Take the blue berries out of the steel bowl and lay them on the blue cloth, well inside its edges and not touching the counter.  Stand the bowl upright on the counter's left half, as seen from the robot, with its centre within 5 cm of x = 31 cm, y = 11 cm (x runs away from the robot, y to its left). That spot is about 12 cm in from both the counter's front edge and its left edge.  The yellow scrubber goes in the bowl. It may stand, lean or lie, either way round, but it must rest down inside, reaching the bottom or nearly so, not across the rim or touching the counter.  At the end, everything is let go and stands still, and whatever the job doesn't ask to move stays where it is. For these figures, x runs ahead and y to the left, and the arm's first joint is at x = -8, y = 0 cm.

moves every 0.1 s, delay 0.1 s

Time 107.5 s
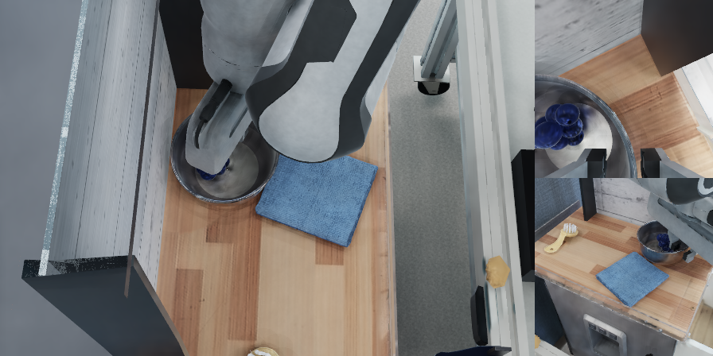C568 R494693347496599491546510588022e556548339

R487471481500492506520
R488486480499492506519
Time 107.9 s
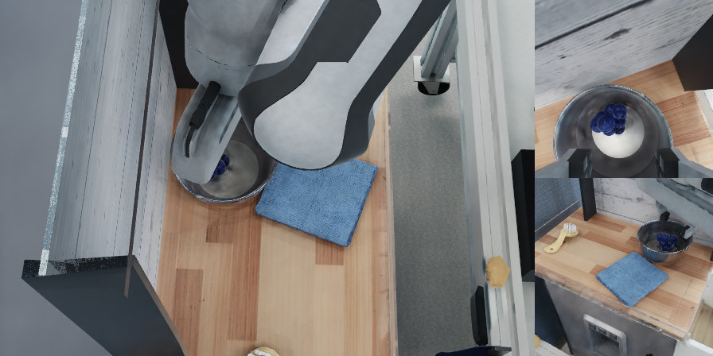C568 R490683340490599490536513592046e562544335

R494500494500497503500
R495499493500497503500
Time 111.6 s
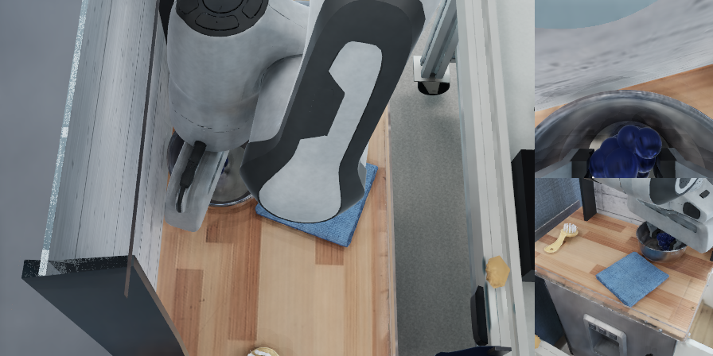C568 R485698335491599494529508595041e547554334

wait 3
R502487500
R504475501
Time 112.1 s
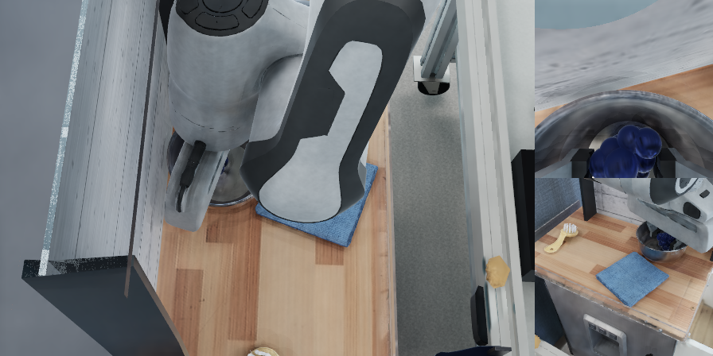C568 R485698335491599494529508595041e548553334

R515462499
R525460496500500498500
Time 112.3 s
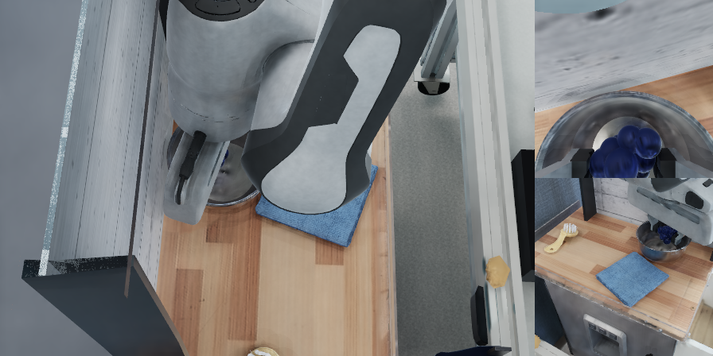C568 R486691335491599494529508595041e553549333

R533474491
R533486490501500499500
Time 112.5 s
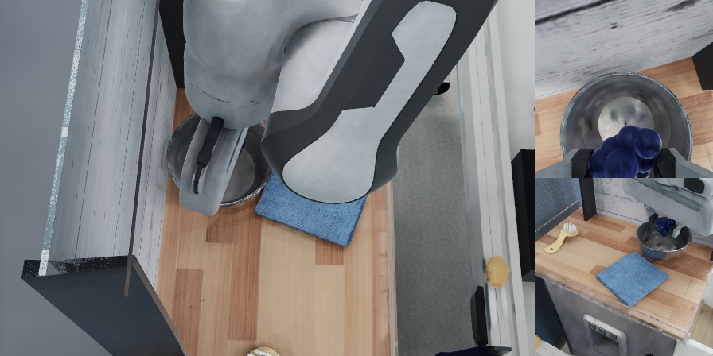C568 R492684334492600495529507595041e562543330

R530496491
R528503492501501499500
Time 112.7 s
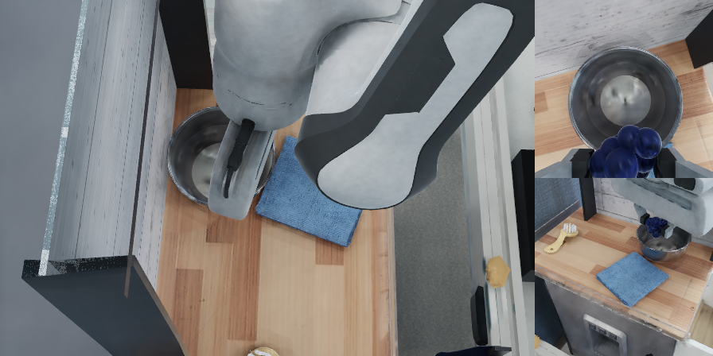C568 R500682332493600496530506595041e568539327

R529509491
R528513491
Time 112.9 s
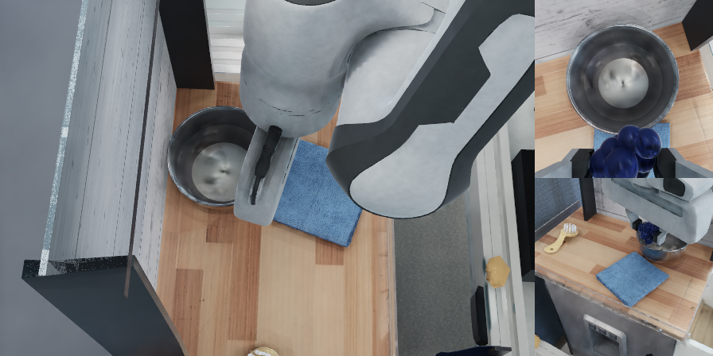C568 R506683330495600496530505595041e569539326

R520516494501500500500
R511517496
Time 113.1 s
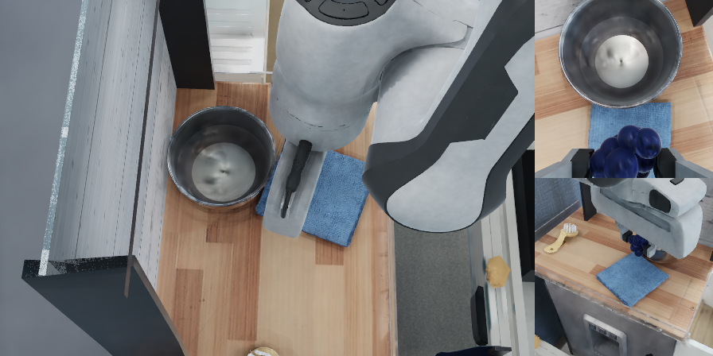C568 R512686329495600496530505595041e568539326

R506518497
R506515499
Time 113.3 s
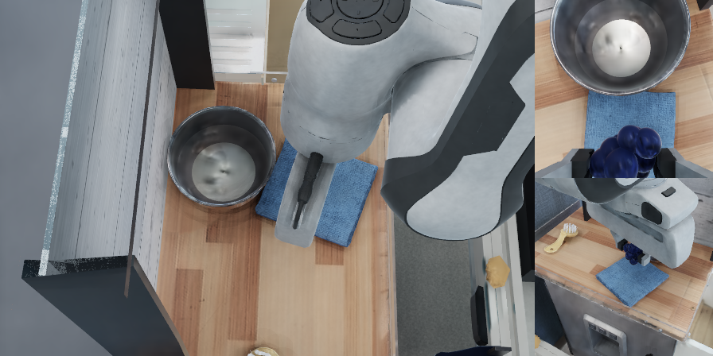C568 R513689328495600497530505595041e566540327

R504509499
R501508499
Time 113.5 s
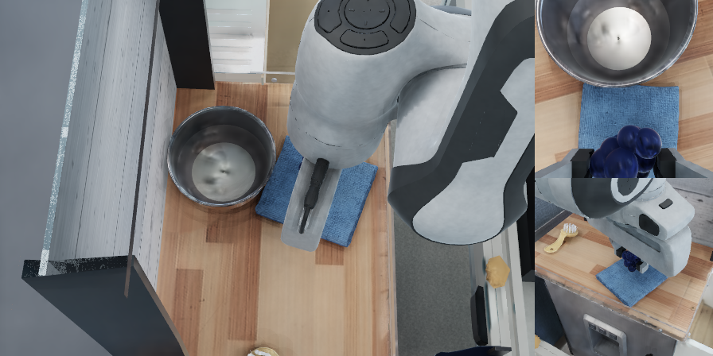C568 R514692328495600497530505595041e562542327

R500508500
R500509500
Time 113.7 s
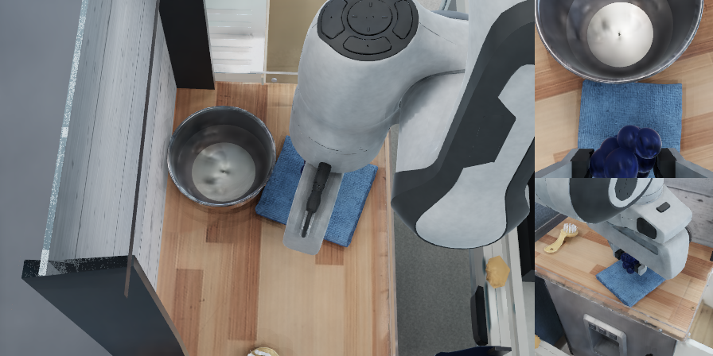C568 R515693328495600497530505595041e561543327

R500508500
R500508500
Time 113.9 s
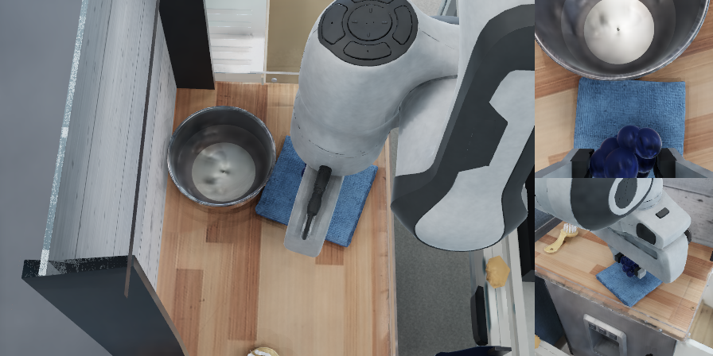C568 R515694327495600497530505595041e559544328

R500509501
R499506500
